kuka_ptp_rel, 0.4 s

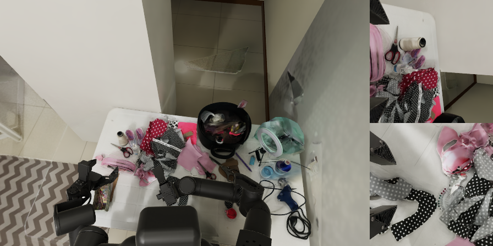R joints -50 -22 84 -105 -121 34 -79, 293 49 54, 20 10 -98, 48 -88 1, 68. L joints 21 13 27 -154 -7 72 -48, 378 328 234, 79 -22 -57, -27 -96 -1, 108. Camera 55 -46 1269, 47 2 -88, 5 -100 0

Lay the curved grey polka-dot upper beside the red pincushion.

R: PTP_REL {A1 0.60, A2 0.34, A3 1.20, A4 0.12, A5 -0.24, A6 -6.27, A7 -1.46}
R: GRIP(67.8)
